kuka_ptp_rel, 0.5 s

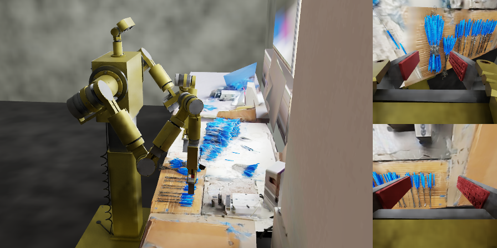R joints -59 83 -107 115 24 -143 -148, 405 -444 88, -2 -1 -100, -2 -100 1, 83. L joints -130 -109 157 -90 -40 96 -77, 343 -76 88, -6 -39 -92, -13 -91 40, 59. Camera 524 -1774 851, -10 93 -34, 99 11 0

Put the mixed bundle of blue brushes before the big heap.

L: PTP_REL {A1 0.13, A2 -0.18, A3 0.05, A4 0.98, A5 0.40, A6 -0.68, A7 0.11}
L: GRIP(60.1)
